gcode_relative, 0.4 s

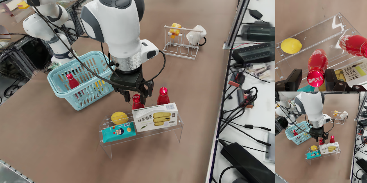R 670 -296 242, -3 1 -100, 99 16 -2, 41. Camera 876 -620 727, -33 57 -75, 91 39 -11

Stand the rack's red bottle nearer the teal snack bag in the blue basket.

G91 G1 X0.5 Y-0.1 Z0.0 A0.0 B-0.1 C0.0 S0.0
